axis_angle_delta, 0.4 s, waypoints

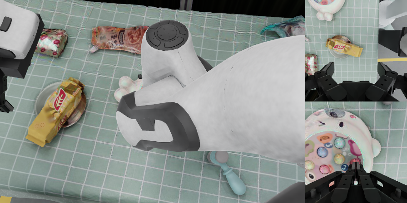R 425 7 74, 0 0 -100, -100 0 0, 2. L 328 258 318, 0 1 -100, -100 -2 0, 85. Camera 115 -31 840, 40 8 -91, 19 -98 0

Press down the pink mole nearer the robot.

right position: 0.3 -0.1 0.3; rotation: -0.97 -0.17 -0.15 0.6; gripper: 0.0
